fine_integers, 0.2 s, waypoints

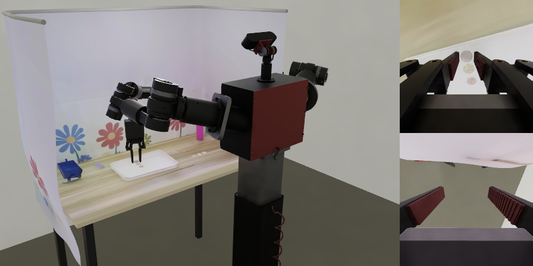R 447 -439 140, 1 1 -100, 100 -1 1, 86. L 610 197 17, 0 0 -100, -36 -93 0, 32. Camera -1043 1142 848, 72 -60 -34, -64 -77 0
44726,-43854,13967,-22303,-22120,-132,8560,61047,19703,1726,-30851,5699,18,3175

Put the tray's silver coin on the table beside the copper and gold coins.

44704,-43872,13941,-22308,-22109,-109,8560,61053,19737,1749,-30883,5607,-51,2560
